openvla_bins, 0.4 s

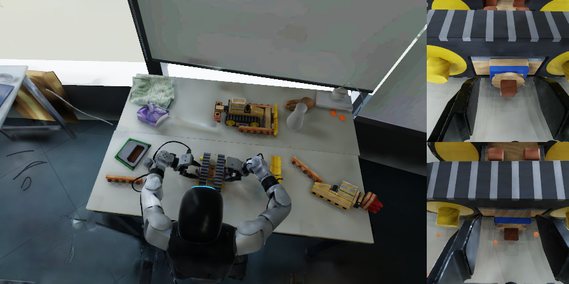R 55 142 1164, -73 28 62, 11 -85 51, 49. L -69 133 1185, 85 37 38, -14 85 -51, 50. Camera 1107, 0 -51 -86

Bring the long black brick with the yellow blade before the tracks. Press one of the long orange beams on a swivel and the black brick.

128 128 128 128 128 128 155 127 127 128 129 127 127 154
